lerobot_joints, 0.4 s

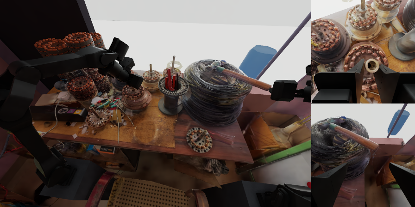R joints 0 61 68 -47 1 -1, 310 -405 288, 76 -2 -64, 0 -100 3, 83. L joints -25 106 92 -42 0 0, 433 198 174, 50 -23 -83, -43 -90 -1, 12. Camera -34 17 569, 64 7 -76, 11 -99 0
{"right_j1.pos": -0.2, "right_j2.pos": 60.8, "right_j3.pos": 68.3, "right_j4.pos": -47.4, "right_j5.pos": 1.1, "right_j6.pos": -1.2, "right_grip.pos": 97, "left_j1.pos": -25.0, "left_j2.pos": 106.1, "left_j3.pos": 92.1, "left_j4.pos": -42.3, "left_j5.pos": -0.3, "left_j6.pos": 0.3, "left_grip.pos": 14}

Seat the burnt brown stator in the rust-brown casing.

{"right_j1.pos": -0.2, "right_j2.pos": 60.8, "right_j3.pos": 68.3, "right_j4.pos": -47.4, "right_j5.pos": 1.1, "right_j6.pos": -1.2, "right_grip.pos": 98, "left_j1.pos": -24.9, "left_j2.pos": 108.6, "left_j3.pos": 88.8, "left_j4.pos": -36.3, "left_j5.pos": 0.1, "left_j6.pos": 0.2, "left_grip.pos": 0}
